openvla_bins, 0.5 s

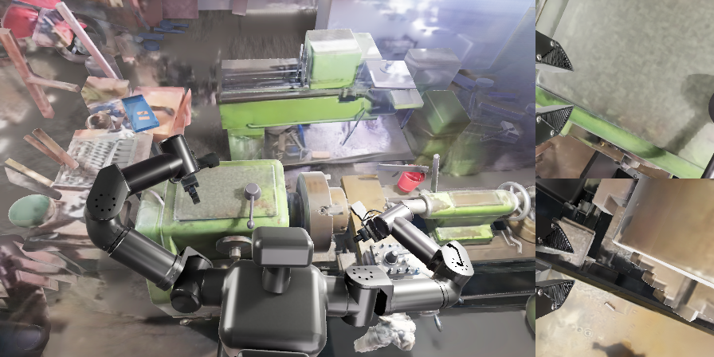R 427 274 1377, 1 36 93, 88 -45 16, 29. L -296 78 1193, -3 57 82, 48 73 -48, 39. Camera 1154, 2 -56 -83

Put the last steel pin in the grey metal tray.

154 108 171 123 153 192 73 128 128 128 128 128 128 99
